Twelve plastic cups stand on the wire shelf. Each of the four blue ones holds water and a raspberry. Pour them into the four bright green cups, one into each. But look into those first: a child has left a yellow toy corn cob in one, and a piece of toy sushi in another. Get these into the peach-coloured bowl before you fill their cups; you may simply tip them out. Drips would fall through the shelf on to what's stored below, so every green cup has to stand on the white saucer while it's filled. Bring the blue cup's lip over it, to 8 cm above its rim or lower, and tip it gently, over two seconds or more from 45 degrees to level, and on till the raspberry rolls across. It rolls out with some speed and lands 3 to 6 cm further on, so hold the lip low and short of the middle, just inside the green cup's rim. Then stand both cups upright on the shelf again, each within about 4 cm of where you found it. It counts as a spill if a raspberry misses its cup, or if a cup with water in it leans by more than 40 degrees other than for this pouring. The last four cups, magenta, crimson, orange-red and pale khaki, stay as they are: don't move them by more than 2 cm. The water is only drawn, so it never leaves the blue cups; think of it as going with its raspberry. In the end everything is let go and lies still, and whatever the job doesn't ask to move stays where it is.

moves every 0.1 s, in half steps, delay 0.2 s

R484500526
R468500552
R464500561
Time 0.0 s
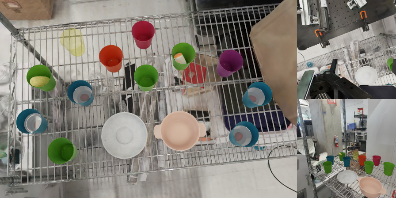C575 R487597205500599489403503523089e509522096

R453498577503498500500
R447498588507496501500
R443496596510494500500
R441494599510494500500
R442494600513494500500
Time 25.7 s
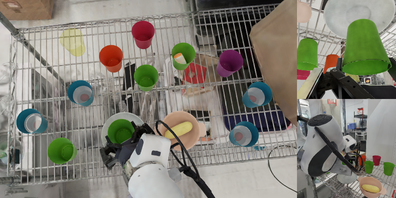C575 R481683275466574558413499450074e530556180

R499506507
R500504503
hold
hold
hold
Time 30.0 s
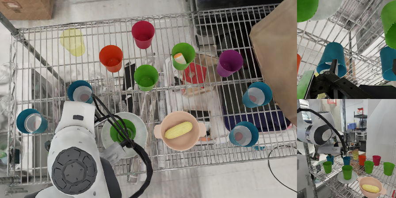C575 R447683279474590535421501439089e502553180

R411506515483502489500
R408512518486504491500
R435516517491506495500
R441516516493506497500
R447516514494506498500
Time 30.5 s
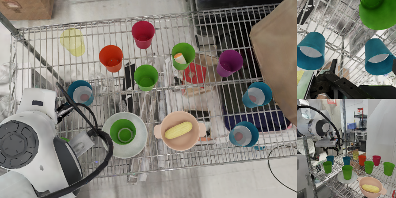C575 R429681280479594526423501436089e491556180

R449512512494506498500
R458510510497506497500
R462510508497506497500
R467510506497506497500
R469510506495506496500
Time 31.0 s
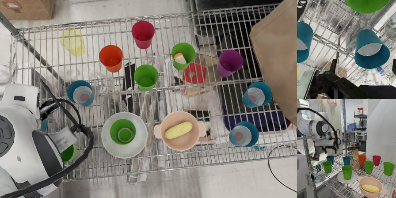C575 R422682281479594525423500436089e487560181

R471508504495506496500
R473508504495506496500
R473508504495506496500
R475510503495506496500
R477510502497506497500
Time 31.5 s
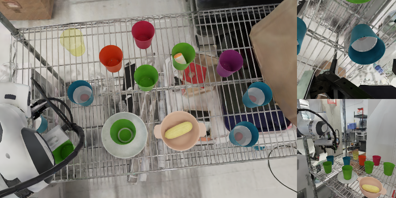C575 R417682282479595525423499436089e485562182

R483510502498506496500
R489510501498506496500
R493508502498506496500
R494506501497506497500
R494506501497506497500
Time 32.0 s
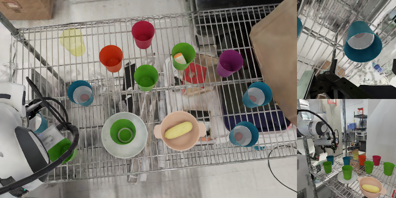C575 R415682282479595525423500436089e483563182

R496506499495506496500
R496506499497506497500
R496506499
R497504500
hold
